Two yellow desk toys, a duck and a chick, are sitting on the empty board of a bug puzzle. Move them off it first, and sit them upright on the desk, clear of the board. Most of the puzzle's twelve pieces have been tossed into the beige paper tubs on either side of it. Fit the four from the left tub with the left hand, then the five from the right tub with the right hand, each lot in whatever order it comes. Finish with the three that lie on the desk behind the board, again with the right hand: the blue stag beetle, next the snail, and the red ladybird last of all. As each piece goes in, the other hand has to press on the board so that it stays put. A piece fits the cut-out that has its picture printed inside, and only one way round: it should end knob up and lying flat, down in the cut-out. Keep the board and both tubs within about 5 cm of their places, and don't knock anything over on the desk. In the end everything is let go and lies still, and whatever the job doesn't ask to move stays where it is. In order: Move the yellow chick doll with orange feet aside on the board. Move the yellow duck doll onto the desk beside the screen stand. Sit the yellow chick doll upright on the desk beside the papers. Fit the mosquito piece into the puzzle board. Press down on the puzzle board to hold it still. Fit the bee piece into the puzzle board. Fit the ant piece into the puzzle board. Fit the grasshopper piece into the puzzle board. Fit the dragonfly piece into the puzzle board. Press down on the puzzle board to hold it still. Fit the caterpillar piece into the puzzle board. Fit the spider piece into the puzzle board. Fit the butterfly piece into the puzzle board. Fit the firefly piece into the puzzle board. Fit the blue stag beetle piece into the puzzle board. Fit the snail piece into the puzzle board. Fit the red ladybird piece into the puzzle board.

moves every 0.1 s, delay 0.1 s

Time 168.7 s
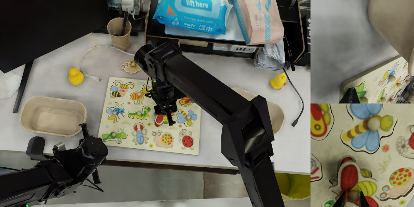C566 R509707332505599488523487404011 L463712312517576563485439578000

R498511500 L495509491495501503500
R498508499 L495509491495501503500
R499505499 L495509491496501502500
R499503500 L495509491496501502500
R499503500 L495509492495501503500
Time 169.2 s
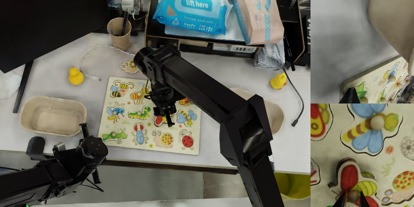C566 R508709332505599488523487404011 L463712312517576563485439578000

R499503500 L495509492495501503500
R500503500 L495509491495501503500
R500502500 L495509491496501502500
L495509492496501502500
L495509492495501503500
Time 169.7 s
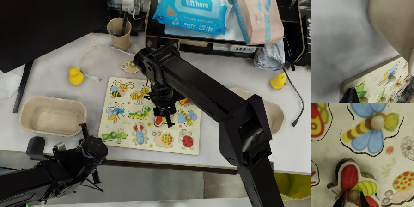C566 R508710332505599487523486404011 L463712312517576563485439578000

L495509491495501503500
L495509491495501503500
L495509492496501502500
L495509492496501502500
R500503500500499500490 L495509491496501502500
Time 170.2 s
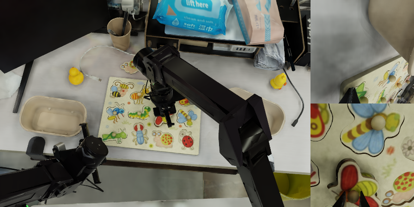C566 R508710332505599488524487404011 L463712312517576563485439578000

R499505499 L495509491495501503500
R500505502 L495509492495501503500
R501503505 L495509491495501503500
R501500505 L495509491496501502500
R502500503 L495509492496501503500
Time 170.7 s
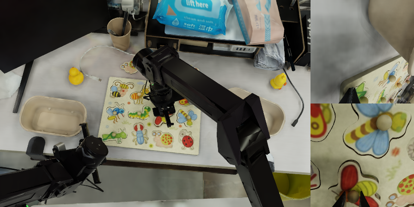C566 R508711333505599487524486404011 L463712312517576563485439578000

R501501502500500500509 L495509492495501503500
R501503502 L495509492495501503500
R501504500 L495509491495501502500
R501506499 L495509491496501502500
R501505500 L496509491496501502500
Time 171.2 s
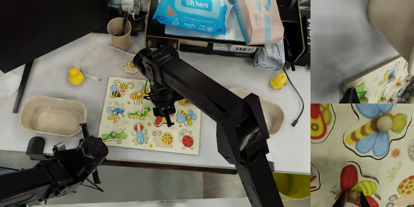C566 R508712333506599487524486404012 L463712312517576563485439578000

R501503501 L495509491495501503500
R501501500500500500514 L495509492495501503500
R500499500 L495509492495501503500
R500499501501500501496 L495509491496501502500
R500500504502500501491 L495509491496501502500
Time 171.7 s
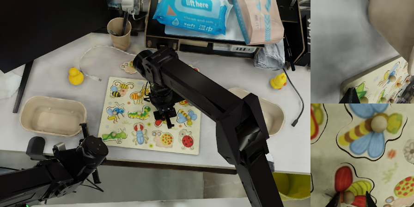C566 R508712332506599486525485404022 L463712312517576563485439578000

R500500502501500501495 L495509492495501502500
L495509492495501503500
L495509491495501503500
L495509491496501503500
L495509492496501503500
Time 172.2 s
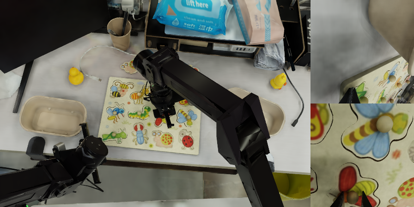C566 R508712332505599487525486404015 L463712312517576563485439578000

L495509492496501503500
L495509492495501502500
L495509492495501502500
L496509491495501502500
L496509491495501502500
L495509491495501503500
R500497500500500500510 L495509491495501503500
R500495500500500500510 L495509491496501503500
R500481501500500500506 L495509492496501502500
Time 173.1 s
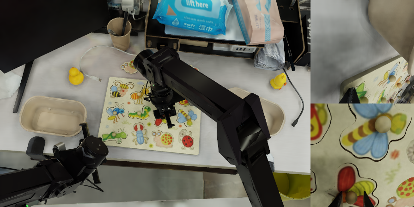C566 R508712332505599486525485404021 L463712312516576563485439578000

R499467502 L495509492496501502500
R500464500 L495509491495501502500
R501478498499478502500 L496509491495501502500
R501492497498456505500 L495509491495501503500
R500498498498443506500 L497506494497501502500
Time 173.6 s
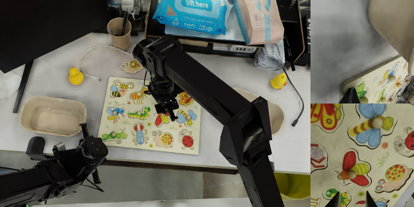C566 R508702333505599487539486409024 L463712312517576563485439578000

R499498500498439507500 L498504496498501501500
R499497500498438508500 L500501499499500500500
R499497500498438507500 L501499501500500499500
R505499512506460503500
R512501525514482500500
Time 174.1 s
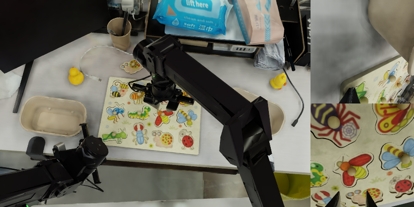C566 R508702333506599488596491475024 L463712312516576563485439578000

R514501534520494500500
R514500537522498500500
R513499537523499500500
R512499537523499500500
R513498538523499500500
